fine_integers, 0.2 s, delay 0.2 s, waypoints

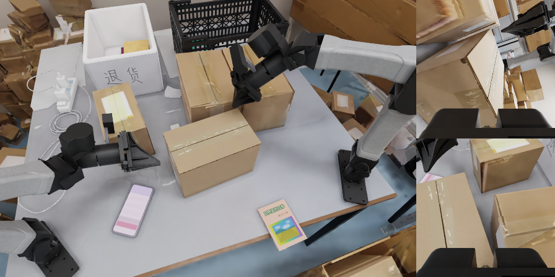R 233 -128 218, 13 72 -69, 98 -18 0, 1. L 115 141 175, 5 -98 -21, -34 -22 92, 0. Camera -248 83 766, 56 -14 -81, -25 -97 0
23293,-12758,21831,-19113,-15999,-8251,50,11545,14078,17522,17747,-2671,2941,0

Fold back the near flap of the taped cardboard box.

23212,-12445,19679,-19224,-15944,-8205,168,11547,14067,17474,17711,-2653,2905,0
